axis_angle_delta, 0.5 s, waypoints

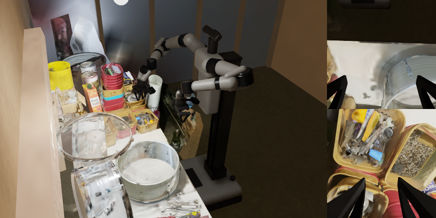R 417 -108 215, 12 6 -99, 87 47 14, 42. L 273 206 248, 1 -5 -100, -2 100 -5, 89. Camera 845 1495 1262, -28 -77 -56, -94 34 0

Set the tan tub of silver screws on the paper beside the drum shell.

right position: 3.5 0.5 -1.3; rotation: 0.05 -0.06 -1.00 15.3; gripper: 3.0
left position: 0.0 0.0 0.0
